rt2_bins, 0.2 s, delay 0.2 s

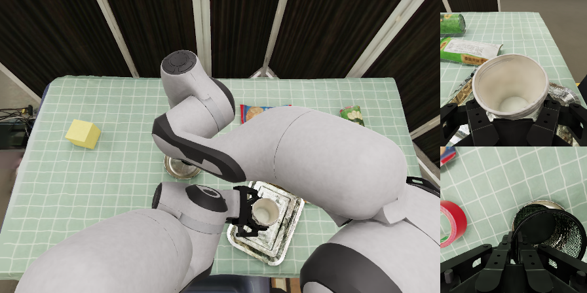R 559 96 128, -1 0 -100, -95 30 0, 4. L 330 -127 98, 1 -82 -57, -100 -2 0, 62. Camera 230 -1 852, 37 2 -93, 6 -100 1

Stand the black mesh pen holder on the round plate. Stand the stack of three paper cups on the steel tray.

0 124 135 126 128 128 133 255 129 122 125 128 128 125 69
